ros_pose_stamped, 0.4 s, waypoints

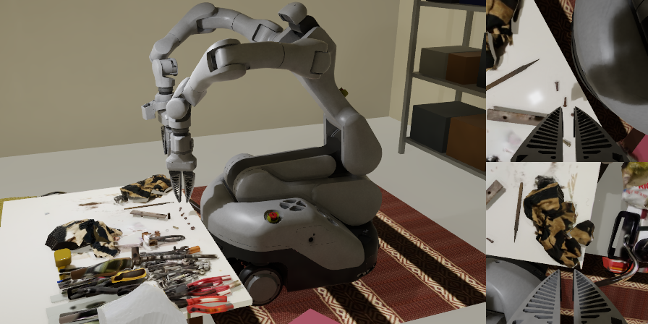R 429 -244 143, 0 0 -100, 25 -97 0, 21. L 420 54 68, 0 0 -100, -92 40 0, 20. Base. Camera 670 1800 844, -24 -91 -34, -97 26 0
right_pose: {position: {x: 0.4295, y: -0.2444, z: 0.1432}, orientation: {x: 0.992, y: 0.127, z: 0.000, w: 0.001}}
right_gripper: {position: 0.0214}
left_pose: {position: {x: 0.4195, y: 0.0544, z: 0.0680}, orientation: {x: 0.549, y: -0.836, z: 0.000, w: 0.002}}
left_gripper: {position: 0.0200}
base: {forward: 0.0000, left: 0.0000, turn_left: 0.000}

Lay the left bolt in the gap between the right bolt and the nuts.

right_pose: {position: {x: 0.4296, y: -0.2443, z: 0.1431}, orientation: {x: 0.992, y: 0.127, z: 0.001, w: 0.002}}
right_gripper: {position: 0.0226}
left_pose: {position: {x: 0.4338, y: 0.1175, z: 0.1014}, orientation: {x: 0.660, y: -0.751, z: 0.001, w: -0.002}}
left_gripper: {position: 0.0210}
base: {forward: 0.0000, left: 0.0000, turn_left: 0.001}
